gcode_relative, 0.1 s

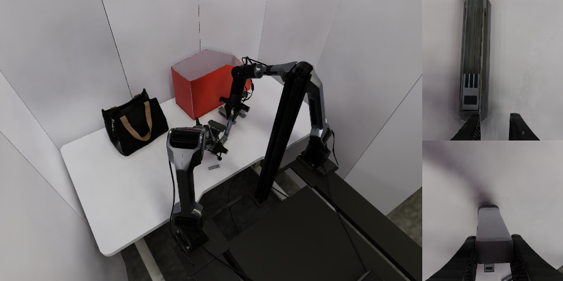R 335 -113 103, -16 28 -95, -91 -41 3, 23. L 252 28 58, 18 -41 -90, -91 -41 1, 19. Camera -331 437 992, 53 -35 -78, -55 -84 0

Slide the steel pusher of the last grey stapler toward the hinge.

T1 G91 G1 X0.0 Y0.0 Z0.0 A0.0 B0.0 C0.0 S17.1
T2 G91 G1 X0.0 Y0.0 Z0.0 A0.0 B0.0 C0.0 S19.0
